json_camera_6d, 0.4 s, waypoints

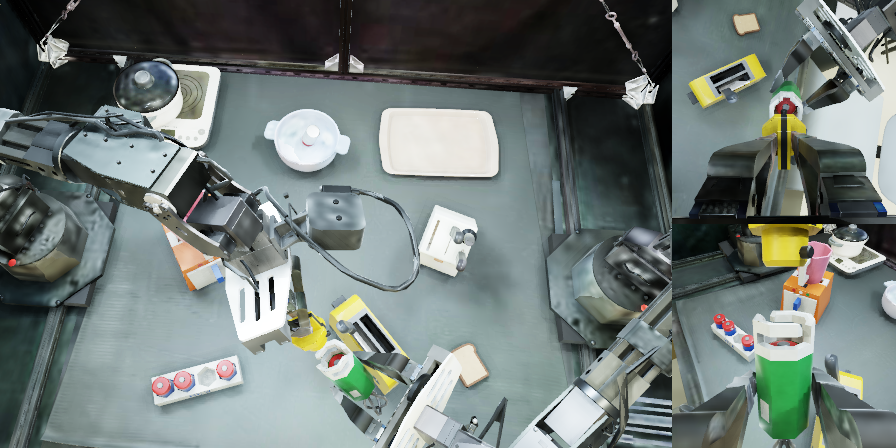R 16 180 642, -70 -23 67, 57 -75 33, 38. L -36 102 563, 42 61 67, 14 69 -71, 10. Camera 877, 2 -41 -91
{"right": {"position": [0.016, 0.180, 0.642], "rotation": [-0.430, -0.617, -0.659, 0.568, -0.753, 0.333], "gripper": 0.038}, "left": {"position": [-0.036, 0.102, 0.563], "rotation": [0.895, -0.394, -0.209, 0.138, 0.690, -0.710], "gripper": 0.010}}

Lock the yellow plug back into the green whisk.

{"right": {"position": [0.016, 0.180, 0.642], "rotation": [-0.431, -0.616, -0.659, 0.568, -0.753, 0.333], "gripper": 0.000}, "left": {"position": [-0.027, 0.114, 0.572], "rotation": [0.896, -0.387, -0.217, 0.127, 0.692, -0.710], "gripper": 0.000}}
